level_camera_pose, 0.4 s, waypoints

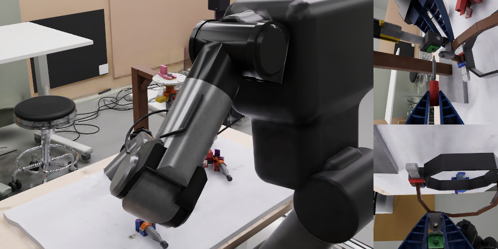R -33 633 1307, -57 59 -58, 71 0 -70, 17. L -101 606 1229, 7 36 93, 34 87 -36, 11. Camera 768, 0 40 92, 100 0 0
R492658577443559442571500430017 L475651557507536593534587464011

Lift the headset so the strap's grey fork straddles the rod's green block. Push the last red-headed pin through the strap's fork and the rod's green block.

R492656577443559443571500430000 L475651557507536593534587464000
